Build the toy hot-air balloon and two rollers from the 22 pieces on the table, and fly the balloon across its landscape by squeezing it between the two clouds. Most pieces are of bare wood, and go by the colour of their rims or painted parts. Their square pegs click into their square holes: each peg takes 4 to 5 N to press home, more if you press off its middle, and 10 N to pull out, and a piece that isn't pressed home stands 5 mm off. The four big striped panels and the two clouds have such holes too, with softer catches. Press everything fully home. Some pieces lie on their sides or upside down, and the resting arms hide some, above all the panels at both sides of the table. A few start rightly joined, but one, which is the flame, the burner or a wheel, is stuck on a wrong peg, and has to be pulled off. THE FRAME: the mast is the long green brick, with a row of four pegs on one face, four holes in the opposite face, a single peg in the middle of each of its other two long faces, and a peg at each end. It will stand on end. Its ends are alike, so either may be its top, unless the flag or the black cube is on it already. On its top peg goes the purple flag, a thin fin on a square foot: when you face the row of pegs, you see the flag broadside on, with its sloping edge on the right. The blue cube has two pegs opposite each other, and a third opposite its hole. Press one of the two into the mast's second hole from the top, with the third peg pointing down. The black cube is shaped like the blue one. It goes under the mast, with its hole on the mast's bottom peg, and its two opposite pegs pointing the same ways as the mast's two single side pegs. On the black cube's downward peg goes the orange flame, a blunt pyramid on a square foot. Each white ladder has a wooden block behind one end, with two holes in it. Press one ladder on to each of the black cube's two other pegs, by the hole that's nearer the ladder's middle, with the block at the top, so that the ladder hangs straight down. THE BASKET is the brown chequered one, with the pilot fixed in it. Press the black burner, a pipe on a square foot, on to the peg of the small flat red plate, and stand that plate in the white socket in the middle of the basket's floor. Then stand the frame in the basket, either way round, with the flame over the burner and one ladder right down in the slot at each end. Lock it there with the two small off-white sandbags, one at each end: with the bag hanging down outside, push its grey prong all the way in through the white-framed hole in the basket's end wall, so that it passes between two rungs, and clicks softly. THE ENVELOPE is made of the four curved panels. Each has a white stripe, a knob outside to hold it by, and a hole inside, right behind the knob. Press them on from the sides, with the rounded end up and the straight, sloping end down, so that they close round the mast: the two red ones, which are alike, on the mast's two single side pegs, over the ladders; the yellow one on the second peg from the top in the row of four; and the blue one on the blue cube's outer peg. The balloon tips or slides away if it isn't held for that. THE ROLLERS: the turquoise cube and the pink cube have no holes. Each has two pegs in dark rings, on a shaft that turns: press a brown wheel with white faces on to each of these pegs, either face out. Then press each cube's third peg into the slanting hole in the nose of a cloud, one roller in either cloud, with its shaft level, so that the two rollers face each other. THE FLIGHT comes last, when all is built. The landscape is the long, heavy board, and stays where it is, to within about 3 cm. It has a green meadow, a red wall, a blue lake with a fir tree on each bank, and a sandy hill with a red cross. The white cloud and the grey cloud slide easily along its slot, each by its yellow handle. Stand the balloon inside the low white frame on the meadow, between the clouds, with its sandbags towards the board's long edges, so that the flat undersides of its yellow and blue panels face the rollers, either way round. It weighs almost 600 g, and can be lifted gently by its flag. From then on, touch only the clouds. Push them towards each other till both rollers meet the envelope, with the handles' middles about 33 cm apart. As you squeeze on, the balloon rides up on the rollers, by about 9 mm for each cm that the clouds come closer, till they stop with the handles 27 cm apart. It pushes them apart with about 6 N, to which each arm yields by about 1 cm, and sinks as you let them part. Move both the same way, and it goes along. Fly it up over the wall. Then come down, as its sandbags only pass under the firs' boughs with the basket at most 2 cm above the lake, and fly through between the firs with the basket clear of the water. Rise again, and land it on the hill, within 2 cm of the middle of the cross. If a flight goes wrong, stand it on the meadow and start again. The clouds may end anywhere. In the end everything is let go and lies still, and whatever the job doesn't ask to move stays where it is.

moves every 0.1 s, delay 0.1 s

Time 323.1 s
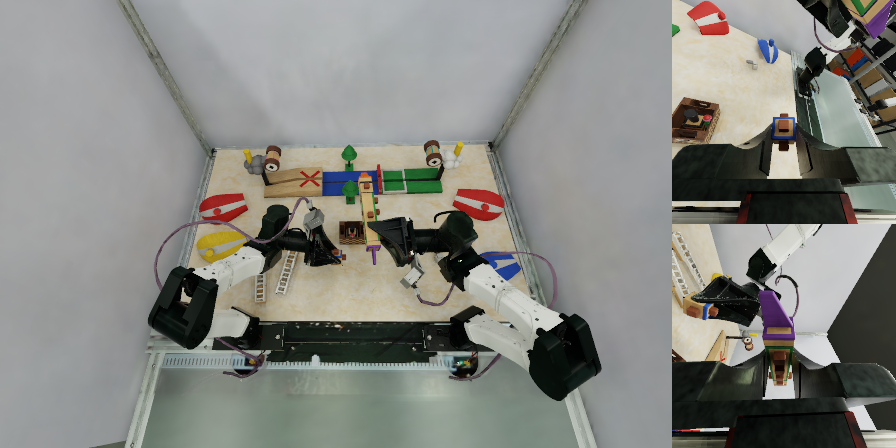C561 R513665337400495497506402481031 L497698336599513490498447415031

R477508491514498501490 L486455498469496501490
R481509492508499500490 L486454498469496501490
R490508498504502500490 L486454498469496501490
R499505504503504500490 L486454498469496501490
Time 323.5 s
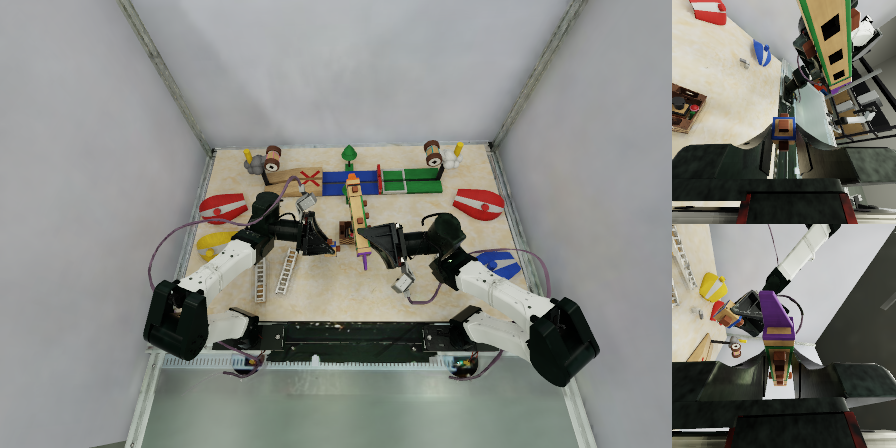C561 R507666333401495491508404471031 L494685337599512492503426433031

R501504504502503500490 L485453498469496501490
R501505503 L487453498469496501490
R501506502 L488454498470496500490
R501506501 L492466496477498500490
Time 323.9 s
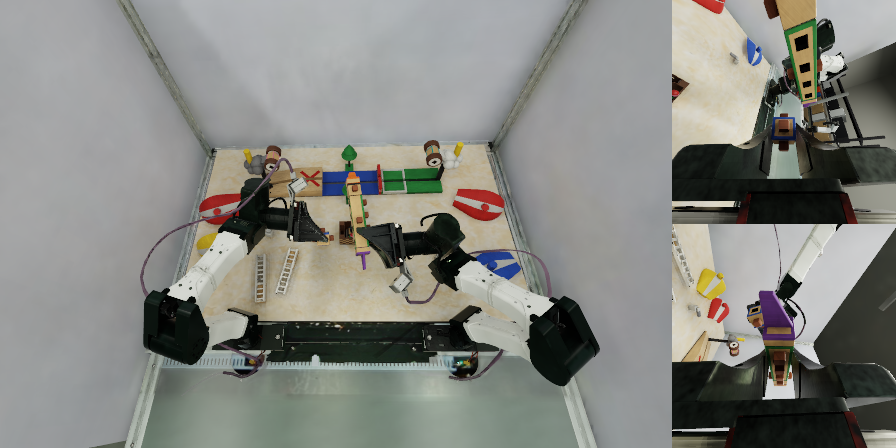C561 R507665334401494492508405470031 L490672339599511494507411455031

R501506502 L504477496481498500490
R500506501 L514485497485499500490
R500506501 L520487500488498500490
R501506501 L517489504494498499490
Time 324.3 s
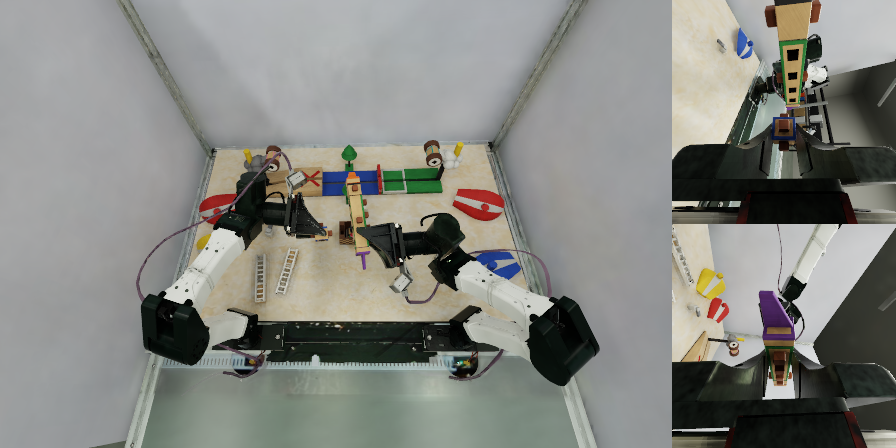C561 R507665334401494492508405470031 L492667337599511491508404473031

R501506502 L515493509497496499490
R501506502 L513496511500495499490
R501506501 L514498510501496500490
R501506501 L514499509502496500490
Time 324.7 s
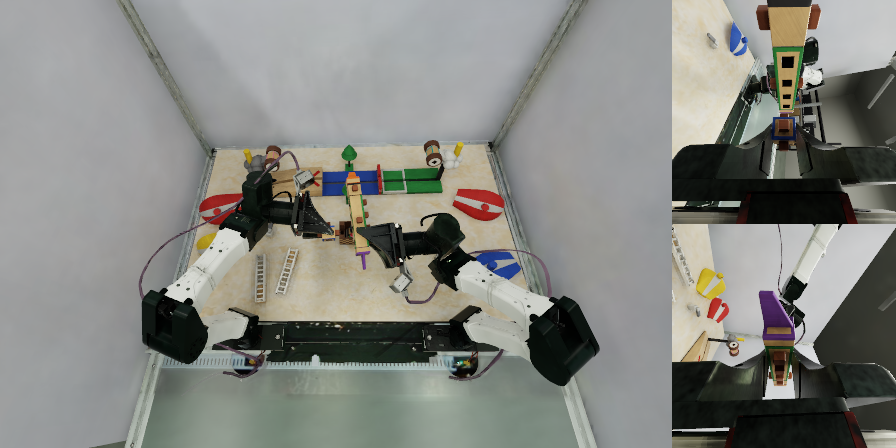C561 R507665334401494492508405470031 L496666337599511491508403476031

R500506501 L513500509502496500490
R501506501 L512498510502496499490
R501506501 L512497510503496499490
R501506502 L510497510503496499490
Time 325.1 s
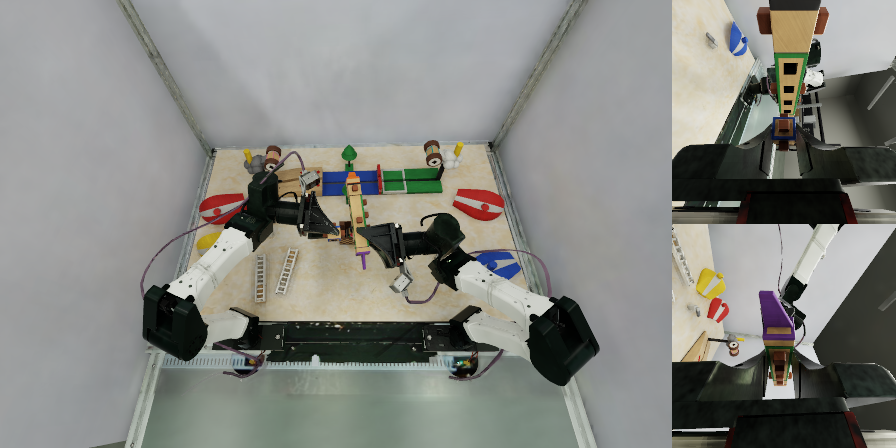C561 R507665334401494492508405470031 L499666337599511491509403478031

R501506501 L507497509503496499490
R501506501 L505496509503496499490
R501506501 L504496508504497498490
R500506501 L503496507504497498490
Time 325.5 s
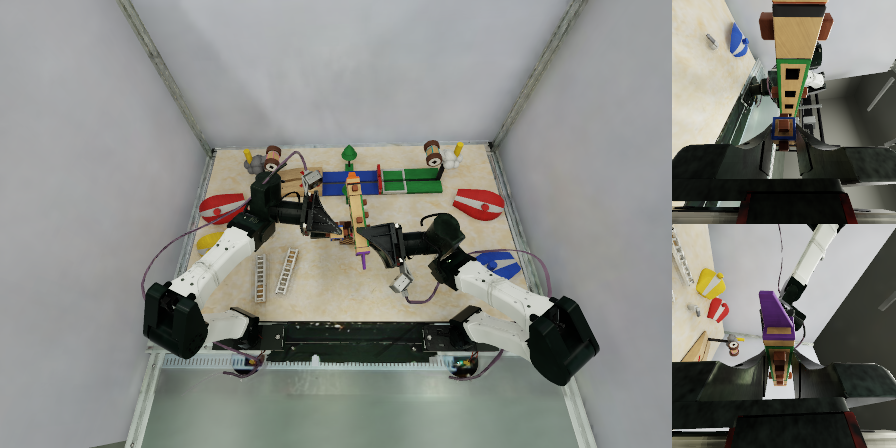C561 R507665334401494492508405470031 L500667337599512492510403478031

R501506501 L503496507503497498490
R501506501 L503497507503497499490
R501506502 L503497506503497499490
R500506501 L503498506503497499490
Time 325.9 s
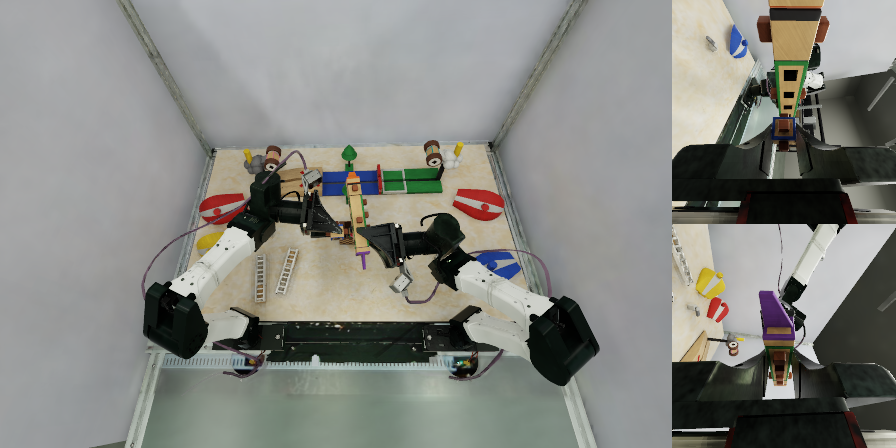C561 R507665334401494492508405469031 L500666338599511492509403477031

R501506501 L503498506503497499490
R501506501 L503498506503497499490
R501506502 L503498506503497499490
R501506501 L503498506503497499490
R500506501 L502498505502498499490
R500506501 L502499504
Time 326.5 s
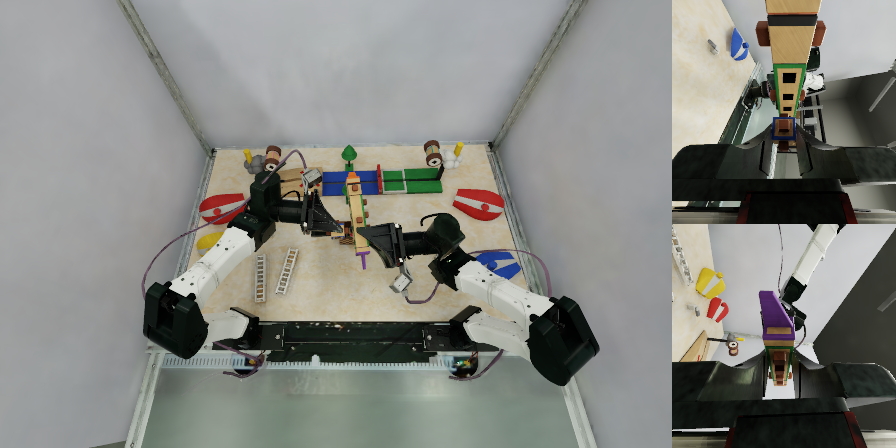C561 R507665334401494492508405469031 L500666339599511494509403476031

R501506501 L501500503
R501506502 L501501502
R501506502
R500506501
